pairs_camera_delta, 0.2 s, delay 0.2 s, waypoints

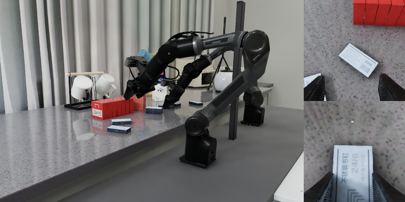R 75 25 1295, -53 74 42, 46 -17 87, 35. L -68 -22 916, -58 59 56, 61 -13 78, 59. Camera 261, 1 -98 -17

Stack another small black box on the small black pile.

R: position x=-1 y=-19 z=-5 rotation rx=-0.1 ry=+0.9 rz=+0.0 grip=-10 | L: position x=+0 y=-1 z=+0 rotation rx=-0.1 ry=+0.3 rz=-0.3 grip=+1
